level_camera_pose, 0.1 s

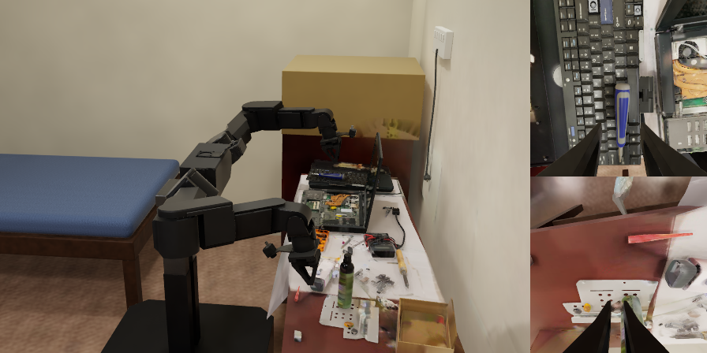R 115 726 1225, 19 98 -6, 25 1 97, 12. L 278 677 2068, 28 96 -4, -27 4 -96, 37. Base. Camera 807, 0 34 94, 100 0 0
R529682556519598494525501597012 L570669767528596496473504404037 B500500500

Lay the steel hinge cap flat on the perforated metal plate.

R529680549521598494527500596000 L570669767528596496473504404038
